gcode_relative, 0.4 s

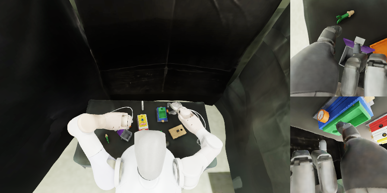R 577 -208 95, 23 28 -93, -97 -5 -25, 41, tips -49 -72 201, -45 -121 200, -22 -78 97, -3 -80 91, 16 -85 80. L 358 241 181, 8 77 -63, 49 -58 -65, 44, tips -48 71 197, -46 125 198, -25 78 97, -3 80 93, 15 86 83. Camera -113 10 1352, 56 0 -83, 0 -100 -1

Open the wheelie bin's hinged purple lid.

T1 G91 G1 X0.0 Y0.0 Z0.0 A0.0 B0.0 C0.0 S43.1
T2 G91 G1 X1.1 Y1.8 Z0.4 A0.0 B0.0 C0.0 S46.0
